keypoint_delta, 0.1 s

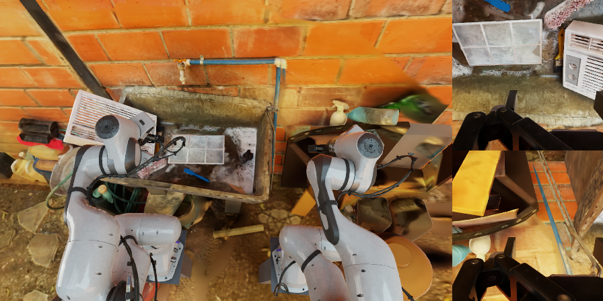R 415 840 504, 5 88 48, -100 2 6, 89. L -299 852 551, 5 89 46, -100 1 8, 88. Camera 1240, 2 86 51, 100 -2 0

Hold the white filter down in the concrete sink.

R488504502459501502539500494 L499506505529499500476500499
